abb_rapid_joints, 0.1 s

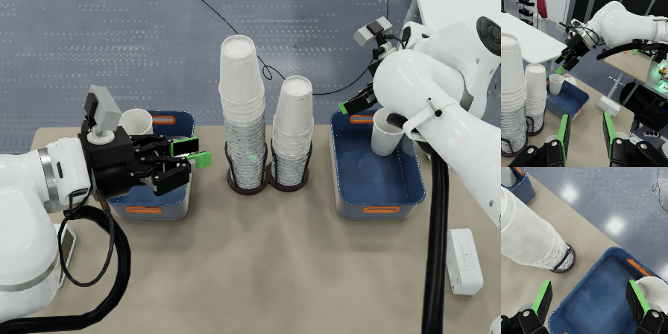R joints 33 10 -24 -102 36 133 -48, 687 -220 273, 40 43 -81, 66 -75 -7, 89. L joints -46 -39 14 -140 -71 153 69, 426 85 453, 41 -87 -26, -82 -48 33, 44. Camera 0 -4 1058, 55 1 -83, 0 -100 -2
T_ROB_R: MoveAbsJ [32.6,9.7,-23.8,-101.7,35.7,133.1,-48.4], vmax, fine, tool0;
T_ROB_R: g_MoveTo 89.4;
T_ROB_L: MoveAbsJ [-46.2,-38.8,13.7,-139.8,-71.4,153.1,68.9], vmax, fine, tool0;
T_ROB_L: g_MoveTo 43.8;

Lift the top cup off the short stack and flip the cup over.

T_ROB_R: MoveAbsJ [32.8,3.6,-20.3,-108.3,49.0,139.1,-63.7], vmax, fine, tool0;
T_ROB_L: g_MoveTo 44.1;
